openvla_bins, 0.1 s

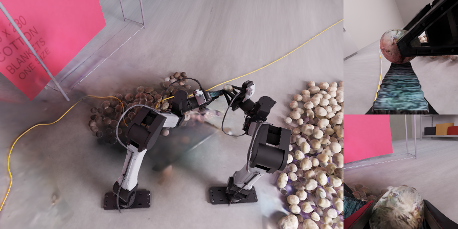R 262 -113 906, -62 -67 41, 78 -49 38, 45. L 204 -91 936, 94 -34 9, 35 92 -18, 23. Camera 929, -2 -55 -84

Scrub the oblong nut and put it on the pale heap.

119 130 126 127 128 129 0 130 128 128 128 129 128 0
